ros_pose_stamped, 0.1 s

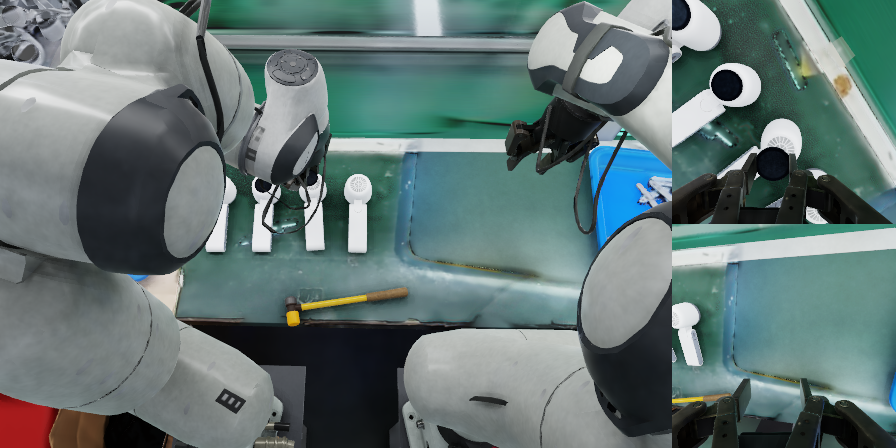R 378 -313 231, 0 17 -98, 1 -98 -17, 53. L 434 77 109, 18 1 -98, 81 -56 14, 36. Camera -99 -5 907, 47 3 -88, 2 -100 -2
right_pose: {position: {x: 0.3785, y: -0.3128, z: 0.2313}, orientation: {x: -0.996, y: -0.004, z: -0.001, w: 0.088}}
right_gripper: {position: 0.0534}
left_pose: {position: {x: 0.4340, y: 0.0775, z: 0.1086}, orientation: {x: 0.880, y: 0.466, z: 0.081, w: 0.037}}
left_gripper: {position: 0.0356}

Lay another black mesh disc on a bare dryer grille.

right_pose: {position: {x: 0.3785, y: -0.3130, z: 0.2313}, orientation: {x: -0.996, y: -0.004, z: -0.001, w: 0.088}}
right_gripper: {position: 0.0537}
left_pose: {position: {x: 0.4390, y: 0.0737, z: 0.1036}, orientation: {x: 0.882, y: 0.461, z: 0.086, w: 0.037}}
left_gripper: {position: 0.0000}
